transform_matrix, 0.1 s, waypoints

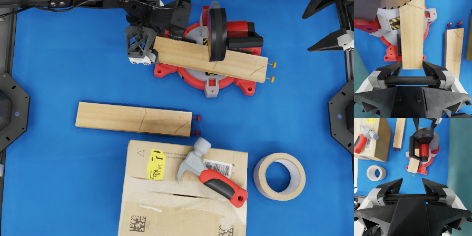R 127 -254 235, -5 46 -88, 100 9 -1, 63. L 163 53 69, -8 -32 -94, -98 19 1, 60. Camera -178 7 784, 23 0 -97, 2 -100 1
right matrix: -0.074 0.996 -0.046 0.127 0.881 0.087 0.465 -0.254 0.467 -0.007 -0.884 0.235; gripper: 0.063
left matrix: -0.173 -0.982 -0.076 0.163 -0.928 0.189 -0.320 0.053 0.329 0.015 -0.944 0.069; gripper: 0.060

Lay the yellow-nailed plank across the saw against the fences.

right matrix: -0.075 0.997 -0.034 0.127 0.878 0.082 0.472 -0.254 0.473 0.006 -0.881 0.234
left matrix: -0.174 -0.982 -0.068 0.165 -0.924 0.187 -0.333 0.052 0.340 0.004 -0.940 0.074; gripper: 0.045
